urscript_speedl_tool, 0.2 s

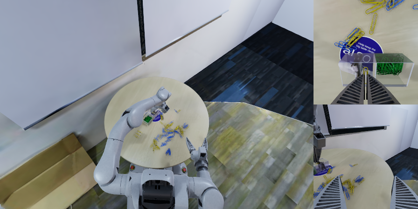R 276 1152 495, 3 34 94, 100 1 -4, 119. L -35 1247 782, -27 94 19, -57 1 -82, 4. Camera 1317, 0 83 56, 100 0 0

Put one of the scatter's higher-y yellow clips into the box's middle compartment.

speedl(in_tool([0.000, 0.000, 0.000, 0.00, 0.00, 0.00]), a=5) # right
rq_move(2) # right
speedl(in_tool([0.010, -0.001, 0.019, 0.00, 0.00, 0.00]), a=5) # left
rq_move(245) # left
